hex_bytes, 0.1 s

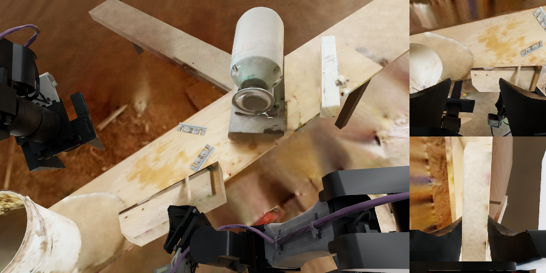R -161 608 155, -87 38 33, -25 -90 36, 37. L -327 449 251, -9 94 32, 92 -5 39, 85. Camera 670, -13 85 51, 99 15 0

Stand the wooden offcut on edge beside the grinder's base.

7C187E7B07D777F82AFFF800800800800800800043
